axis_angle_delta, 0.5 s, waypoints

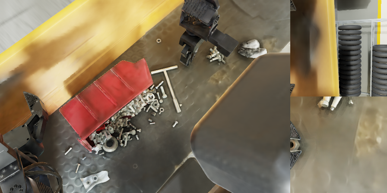R 367 -305 13, 0 0 -100, -15 99 0, 17. L 485 225 270, 95 -16 -28, -16 -99 2, 103. Camera 117 129 789, 29 -27 -92, -67 -74 0

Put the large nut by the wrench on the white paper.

right position: -0.2 0.0 3.4; rotation: -0.16 -0.85 -0.50 0.1; gripper: 0.9
